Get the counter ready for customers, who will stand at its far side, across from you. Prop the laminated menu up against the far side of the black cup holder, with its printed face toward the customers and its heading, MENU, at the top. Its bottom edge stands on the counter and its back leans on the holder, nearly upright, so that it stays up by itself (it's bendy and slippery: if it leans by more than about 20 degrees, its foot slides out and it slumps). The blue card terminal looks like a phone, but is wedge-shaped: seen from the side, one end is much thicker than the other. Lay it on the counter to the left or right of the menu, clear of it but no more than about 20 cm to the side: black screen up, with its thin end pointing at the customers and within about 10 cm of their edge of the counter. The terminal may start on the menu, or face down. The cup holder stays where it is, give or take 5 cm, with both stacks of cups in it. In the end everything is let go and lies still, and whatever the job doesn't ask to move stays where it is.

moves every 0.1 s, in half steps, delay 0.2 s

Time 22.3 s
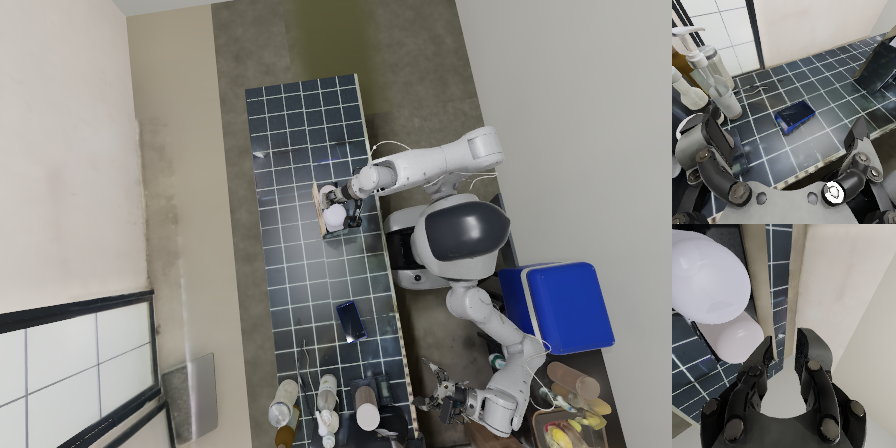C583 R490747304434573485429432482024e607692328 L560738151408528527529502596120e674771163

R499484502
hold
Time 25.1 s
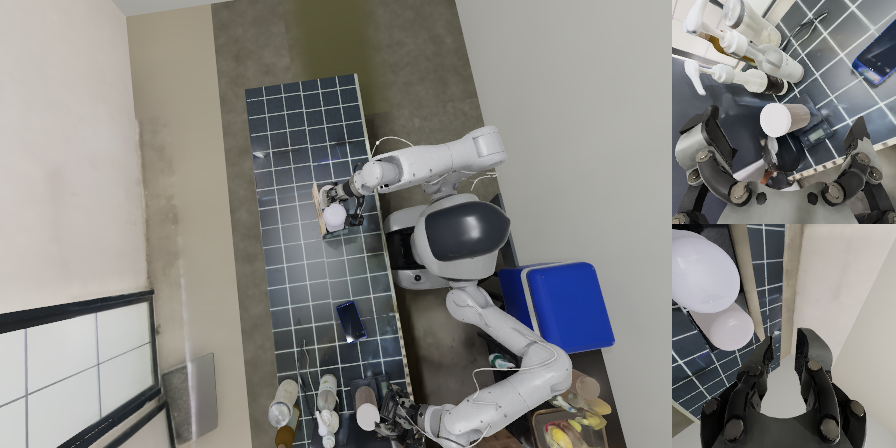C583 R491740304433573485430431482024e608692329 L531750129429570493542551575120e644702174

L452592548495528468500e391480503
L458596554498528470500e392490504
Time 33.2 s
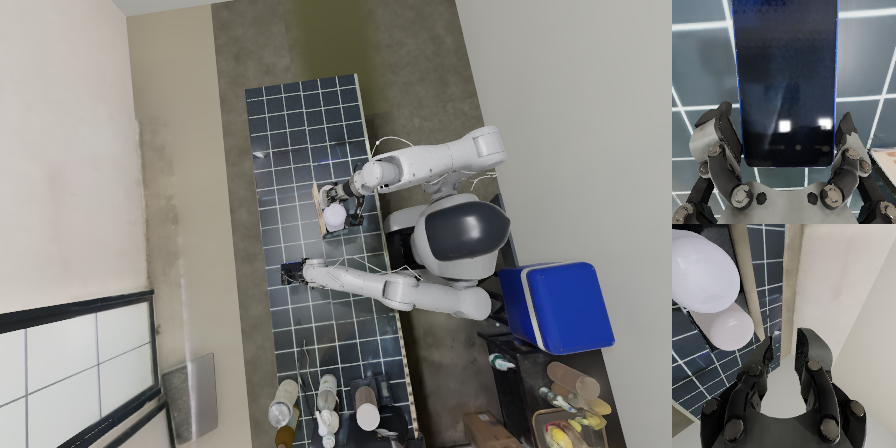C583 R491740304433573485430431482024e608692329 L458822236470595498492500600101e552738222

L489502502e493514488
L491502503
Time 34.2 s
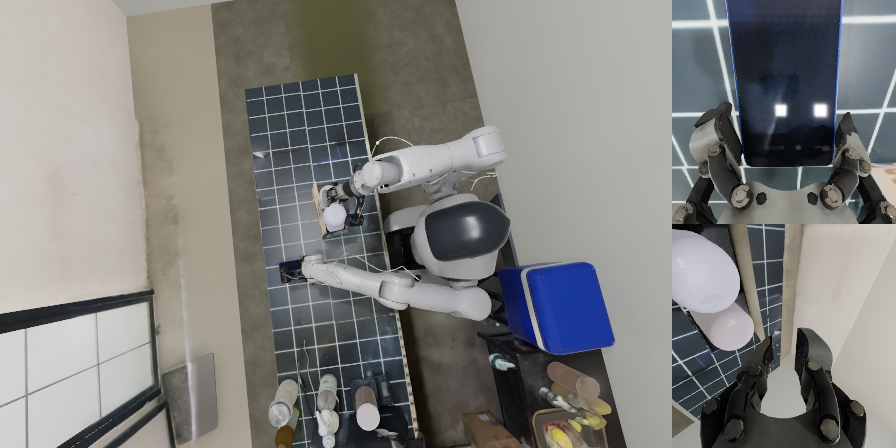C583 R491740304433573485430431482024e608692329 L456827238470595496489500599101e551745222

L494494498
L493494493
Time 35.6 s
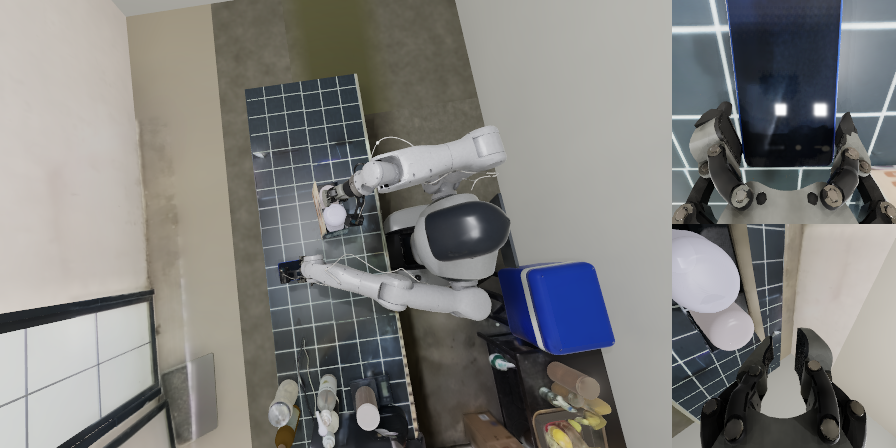C583 R491740304433573485430431482024e608692329 L455827238469595496488501599101e550746221

L505506508
L506508506
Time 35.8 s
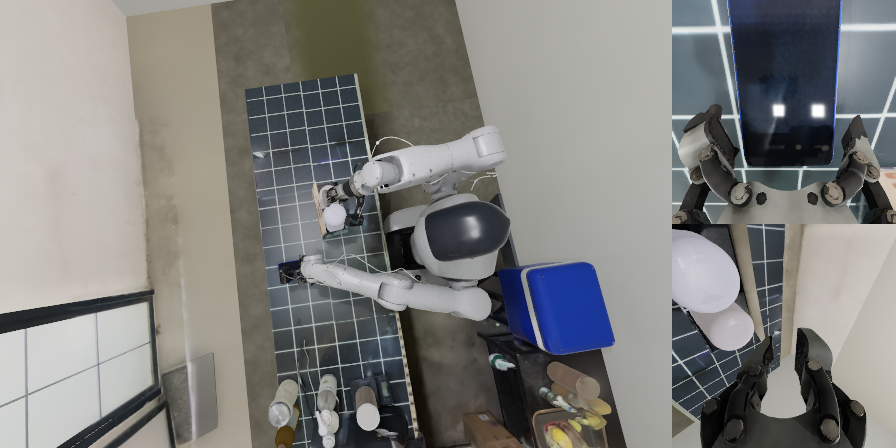C583 R491740304433573485430431482024e608692329 L455826238469595495488501599118e550746221

L507508507
L504506505
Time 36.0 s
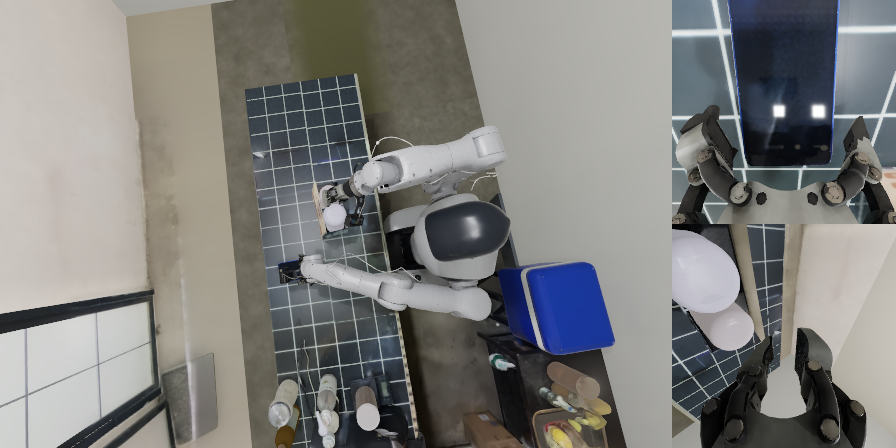C583 R491740304433573485430431482024e608692329 L454826238469595495488501599120e550747221

L507486504
L511464502
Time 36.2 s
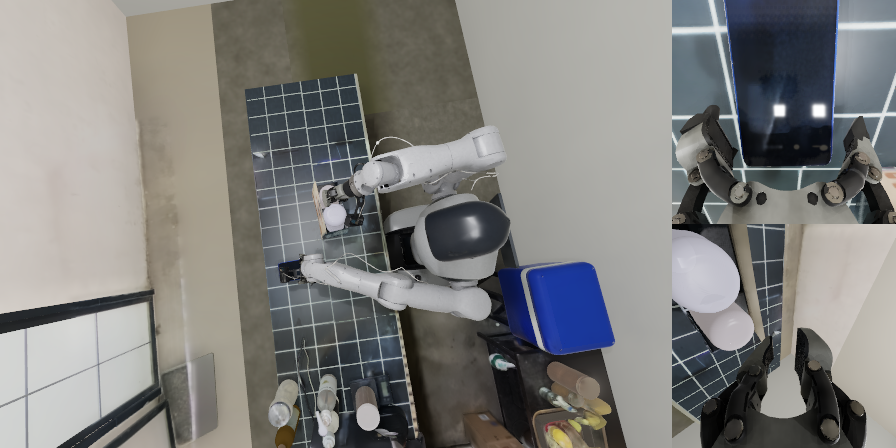C583 R491740304433573485430431482024e608692329 L455827238470595495489501599120e550747221

L509432501
L505412496
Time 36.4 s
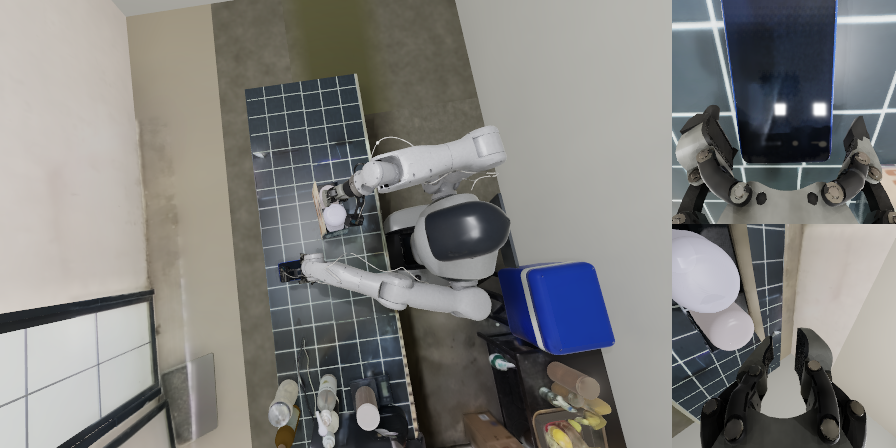C583 R491740304433573485430431482024e608692329 L456826239470595495490502599120e551745221

L502412497
L499422497e508468484
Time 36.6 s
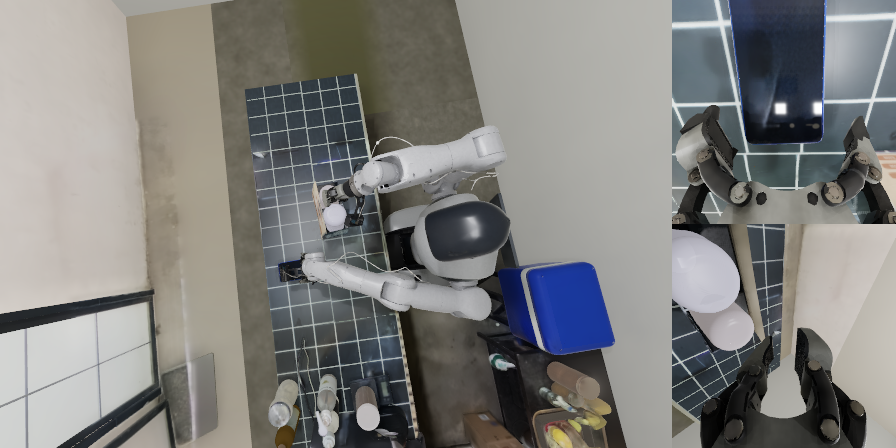C583 R491740304433573485430431482024e608692329 L457819239470595495490502599120e552739221

L499456497e503486485
L496484502
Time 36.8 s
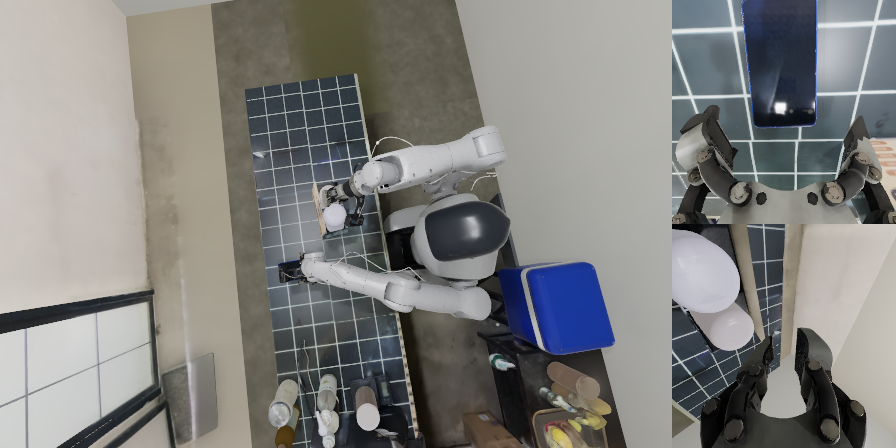C583 R491740304433573485430431482024e608692329 L458810239470595494490503599120e553735221

hold
hold
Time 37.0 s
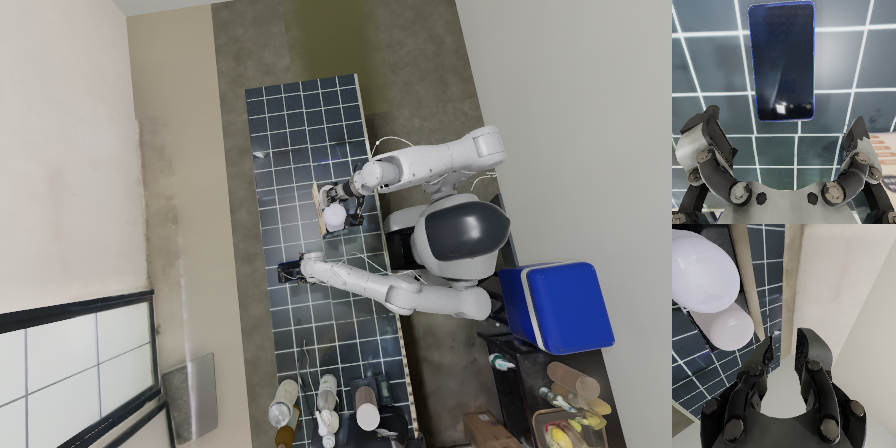C583 R491740304433573485430431482024e608692329 L458806239470595495489502599120e553734220

hold
hold
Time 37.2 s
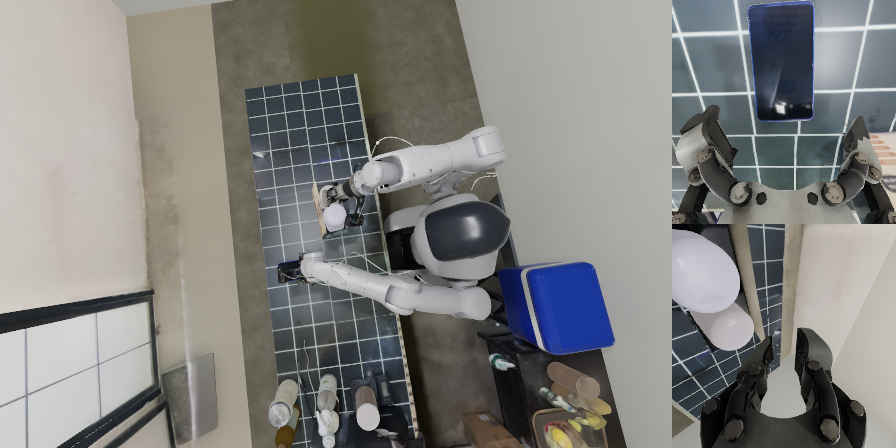C583 R491740304433573485430431482024e608692329 L457806239470595495489502599120e553734220

hold
hold
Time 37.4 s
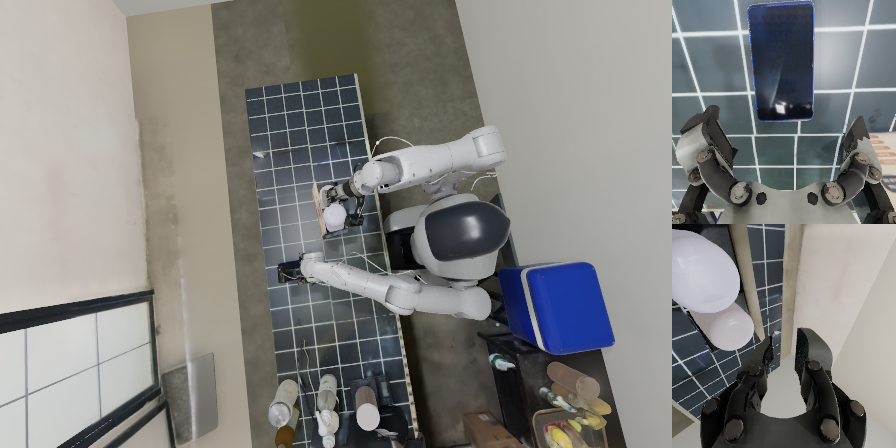C583 R491740304433573485430431482024e608692329 L458806239470595495489502599120e553734220

hold
hold
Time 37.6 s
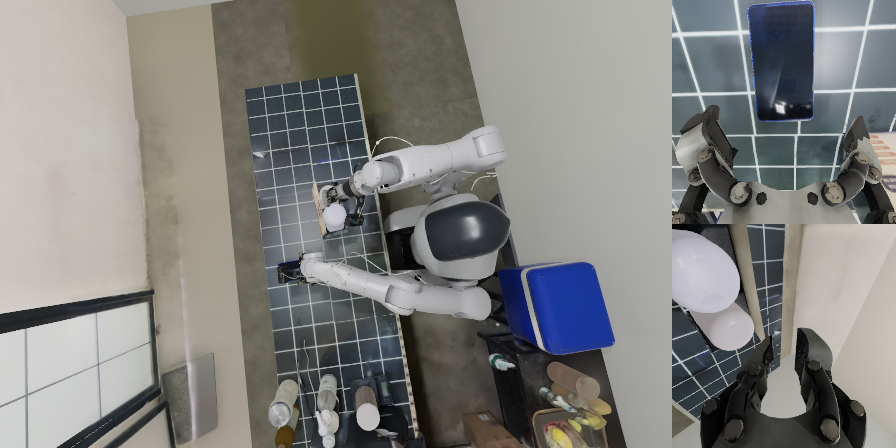C583 R491740304433573485430431482024e608692329 L457806239470595495489502599120e553734220

hold
hold
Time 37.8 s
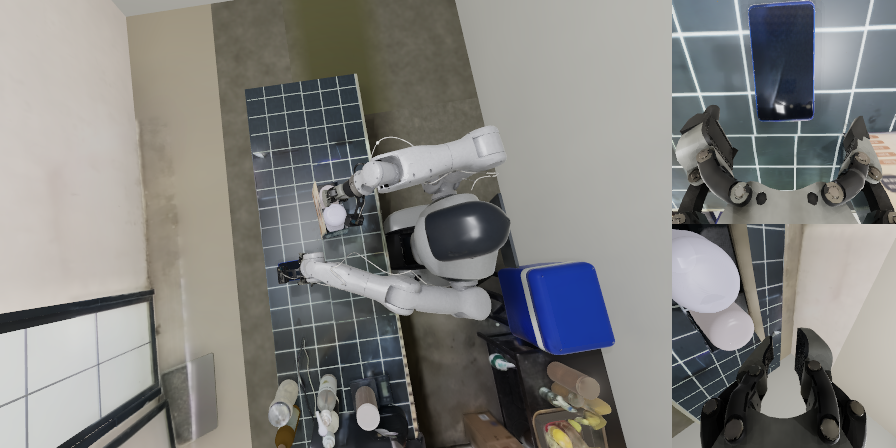C583 R491740304433573485430431482024e608692329 L457806239470595495489502599120e553734220

hold
hold
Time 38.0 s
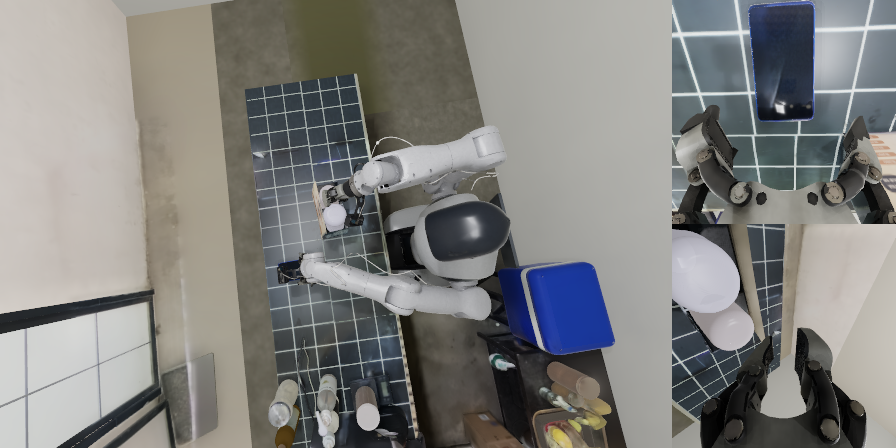C583 R491740304433573485430431482024e608692329 L457806239470595495489502599120e553734220

hold
hold
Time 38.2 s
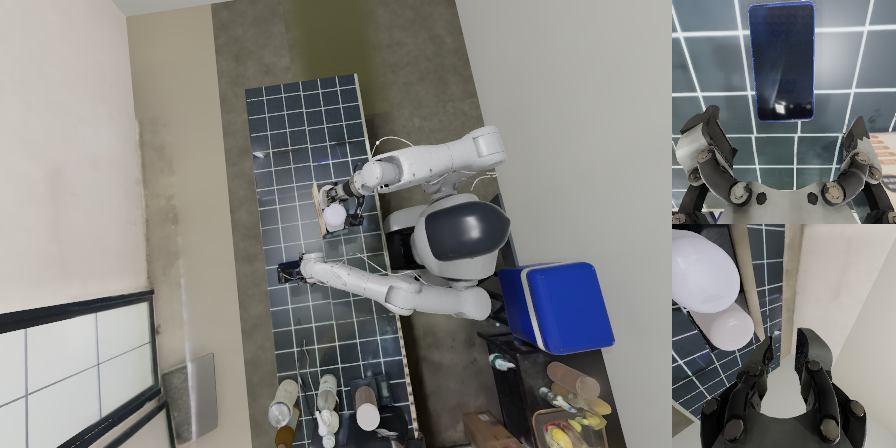C583 R491740304433573485430431482024e608692329 L457806239470595495489502599120e553734220

done
